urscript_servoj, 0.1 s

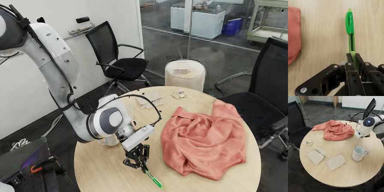R joints 29 47 -37 -127 -38 169 -60, 518 -157 48, 8 -55 -83, -99 -15 1, 10. Camera 342 -535 745, 39 70 -60, 83 -54 -9
servoj([0.5123, 0.8199, -0.6525, -2.2242, -0.6672, 2.9434, -1.0432])
rq_move(225)

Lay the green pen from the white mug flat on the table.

servoj([0.5146, 0.9034, -0.6554, -2.1801, -0.6729, 2.9943, -1.0131])
rq_move(254)
